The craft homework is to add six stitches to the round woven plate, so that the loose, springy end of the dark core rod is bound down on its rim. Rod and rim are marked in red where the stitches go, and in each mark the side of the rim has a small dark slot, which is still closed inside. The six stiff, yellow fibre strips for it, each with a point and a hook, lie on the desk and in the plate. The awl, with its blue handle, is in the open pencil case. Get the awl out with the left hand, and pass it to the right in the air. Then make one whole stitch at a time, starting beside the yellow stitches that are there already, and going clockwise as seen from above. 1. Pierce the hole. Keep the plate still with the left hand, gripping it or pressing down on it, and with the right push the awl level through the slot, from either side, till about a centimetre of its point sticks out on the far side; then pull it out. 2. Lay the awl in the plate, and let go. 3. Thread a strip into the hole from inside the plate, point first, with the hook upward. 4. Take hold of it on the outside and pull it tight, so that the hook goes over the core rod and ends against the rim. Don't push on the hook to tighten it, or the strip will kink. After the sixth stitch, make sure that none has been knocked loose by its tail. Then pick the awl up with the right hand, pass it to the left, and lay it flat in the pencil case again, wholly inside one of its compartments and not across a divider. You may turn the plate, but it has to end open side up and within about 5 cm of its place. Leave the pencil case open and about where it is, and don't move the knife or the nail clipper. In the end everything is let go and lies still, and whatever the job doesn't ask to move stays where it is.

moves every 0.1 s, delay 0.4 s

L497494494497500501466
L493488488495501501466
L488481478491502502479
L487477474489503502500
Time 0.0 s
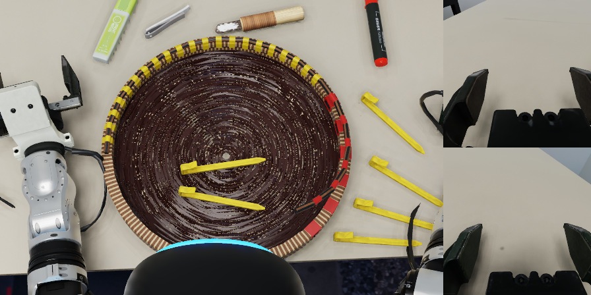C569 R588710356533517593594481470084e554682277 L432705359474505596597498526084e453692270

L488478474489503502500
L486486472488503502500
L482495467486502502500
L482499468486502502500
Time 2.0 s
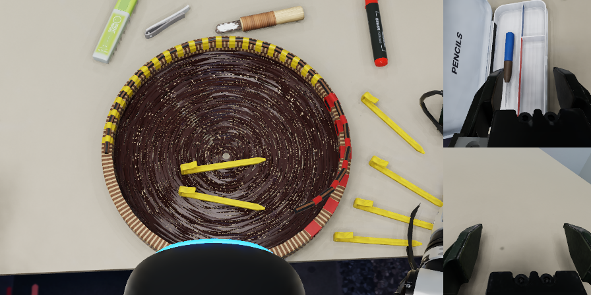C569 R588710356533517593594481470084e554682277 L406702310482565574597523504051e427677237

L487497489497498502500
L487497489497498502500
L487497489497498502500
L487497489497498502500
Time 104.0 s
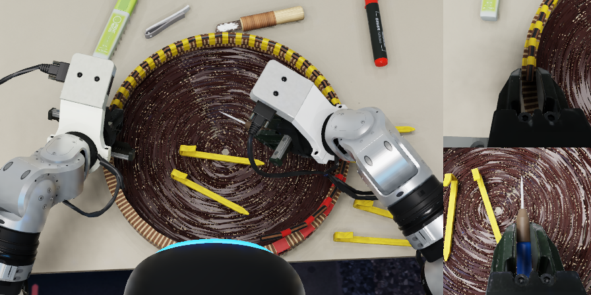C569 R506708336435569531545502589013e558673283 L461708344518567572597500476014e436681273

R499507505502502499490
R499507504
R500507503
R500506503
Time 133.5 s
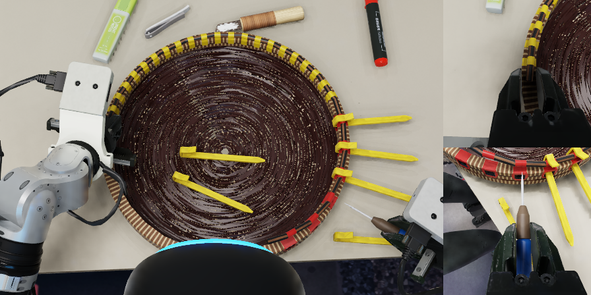C569 R545704303436567538550499586013e577660240 L460708341513567573598500482014e437684271

R502502497
R502502498
R502501498
hold
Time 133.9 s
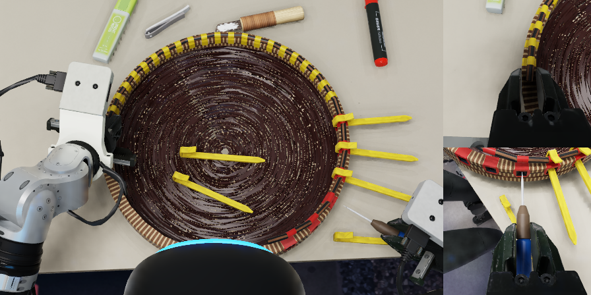C569 R545705303437568537550500586013e577660240 L460708341513567573598500482014e437684271

hold
hold
hold
hold
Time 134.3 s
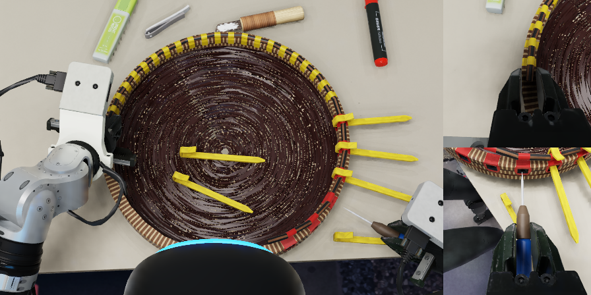C569 R545705302437569536550500586013e577660240 L460708341513567573598500482014e437684271

R500502501
R499504501
R498508502
R497511503
R494509504
R492507504
R489504505
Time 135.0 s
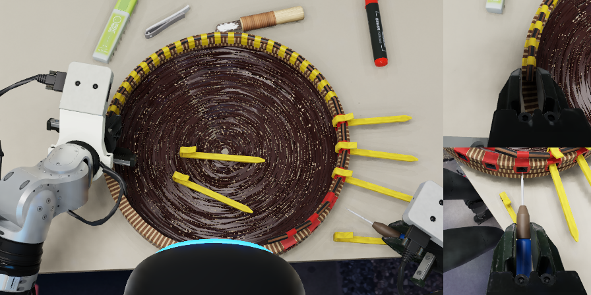C569 R545706302437569536551501586013e577660240 L460708341513567573598500482014e437684271

R487502505
R489501503
R490501502
R490500504
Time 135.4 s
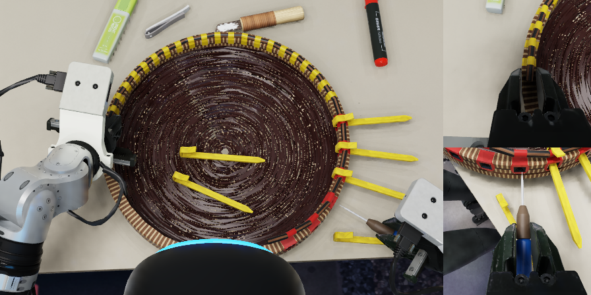C569 R544708304437569537551501586013e577662242 L460708341513567573598500482014e437684271

R489499506
R490500505
R490499504
R490499504
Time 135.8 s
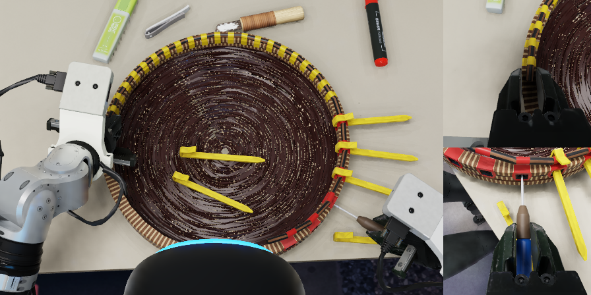C569 R541709305438569536551501586013e577663244 L460708341513567573598501482014e437684271

R493499503
R495499501
R497500500
R497499500
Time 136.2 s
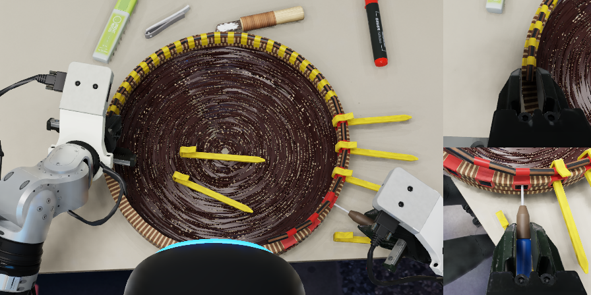C569 R539709307438569536551501586013e577664246 L460708341513567573598501482014e437684271

R497499500
R497499500
R497499500
R497500500
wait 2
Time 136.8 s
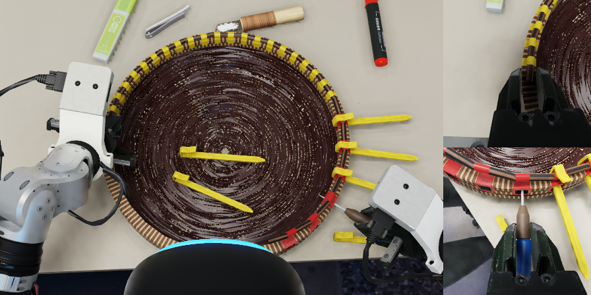C569 R538709307438569536551501586013e577665247 L460708341513567573598501482014e437684271

hold
hold
R504500498
R508500495
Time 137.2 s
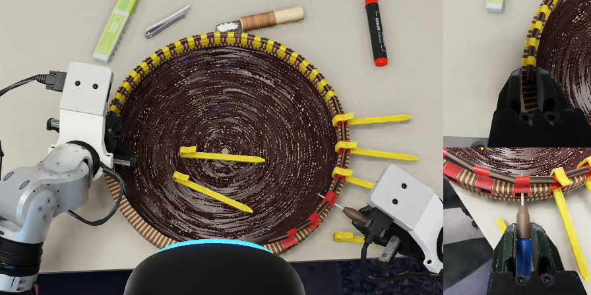C569 R537709308437569537551500586013e577665247 L460708341513567573598501482014e437684271

R516500491
R522499489
R524495489502499500490
R523491491504499502490
R516479496507497507490
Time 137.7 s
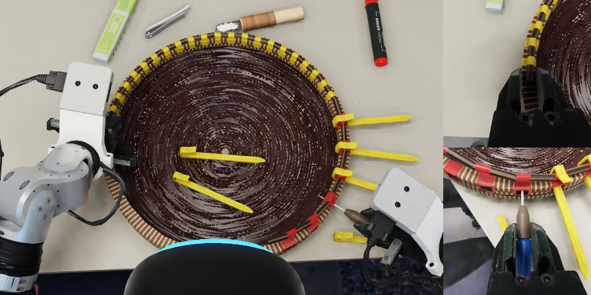C569 R538709307437568537551501586013e577664245 L460708341513567573598500482014e437684271

R510470500509495512490
R502463504510493516490
R499462506509493516490
R488472515506495511490
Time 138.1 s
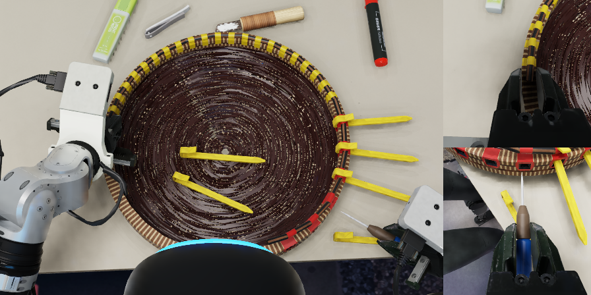C569 R545708302435567536550501587013e577662240 L460708341513567573598500482014e437684271

R479482523503498505490
R478493521
R476500520
R475502523496501499490
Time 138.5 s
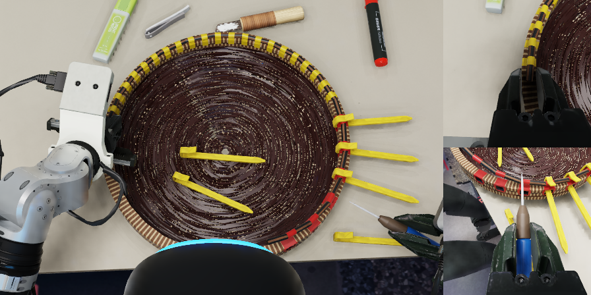C569 R545696303422551537542499591013e577662240 L460708341513567573598500482014e437684271

R471503527496501497490
R481506517495501497490
R481507516495501498490
R479506520496501498490
